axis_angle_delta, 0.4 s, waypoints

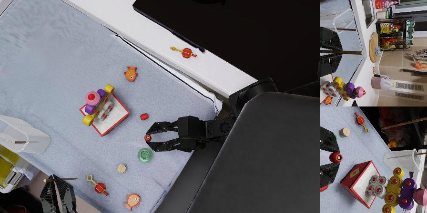R 252 -34 118, 67 45 -58, 55 -83 -1, 20. L 369 177 259, 81 -56 -18, -57 -82 -1, 5. Camera 176 27 926, 12 -19 -97, -84 -55 0

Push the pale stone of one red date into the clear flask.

right position: -1.1 4.0 0.0; rotation: 0.00 -0.19 0.98 6.4; gripper: 0.0
left rotation: -0.29 0.96 -0.03 0.1; gripper: 0.0
